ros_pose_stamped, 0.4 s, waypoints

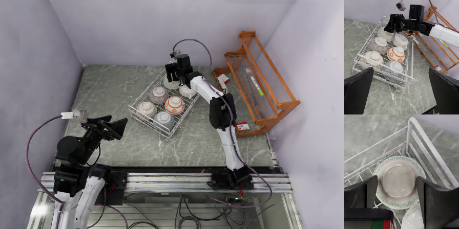R 593 -14 118, 76 38 -53, 44 -90 -1, 65. L 167 216 326, 91 -40 5, -38 -79 48, 91. Camera -189 29 957, 52 -4 -86, 0 -100 4
right_pose: {position: {x: 0.5933, y: -0.0137, z: 0.1181}, orientation: {x: -0.853, y: -0.195, z: -0.471, w: 0.115}}
right_gripper: {position: 0.0649}
left_pose: {position: {x: 0.1670, y: 0.2164, z: 0.3257}, orientation: {x: 0.687, y: 0.029, z: 0.651, w: 0.320}}
left_gripper: {position: 0.0909}

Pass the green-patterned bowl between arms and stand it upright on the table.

right_pose: {position: {x: 0.5949, y: -0.0158, z: 0.1160}, orientation: {x: -0.852, y: -0.194, z: -0.474, w: 0.109}}
left_pose: {position: {x: 0.1670, y: 0.2164, z: 0.3258}, orientation: {x: 0.687, y: 0.029, z: 0.651, w: 0.320}}
